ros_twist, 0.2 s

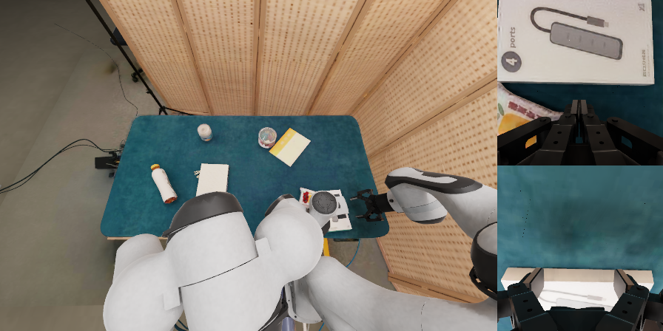R 311 -492 48, -9 43 -90, -98 -20 0, 70. L 274 -318 48, 5 -33 -94, -98 -20 2, 1. Camera 158 8 846, 37 4 -93, 10 -99 0

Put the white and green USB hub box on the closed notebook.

right_twist: {linear: {x: 0.000, y: 0.000, z: 0.000}, angular: {x: 0.00, y: 0.00, z: 0.00}}
right_gripper: {position: 0.070}
left_twist: {linear: {x: -0.001, y: -0.003, z: 0.003}, angular: {x: 0.00, y: 0.00, z: 0.00}}
left_gripper: {position: 0.000}
